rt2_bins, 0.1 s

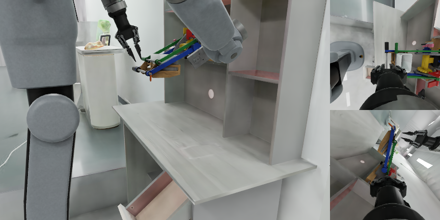R 518 -74 389, 35 94 -1, -56 22 80, 0. L 322 82 329, 37 -5 -93, 93 1 37, 23. Camera 25 -881 410, 38 88 -28, 92 -40 0

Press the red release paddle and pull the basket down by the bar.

0 128 128 128 128 128 128 255 127 128 129 128 128 128 196
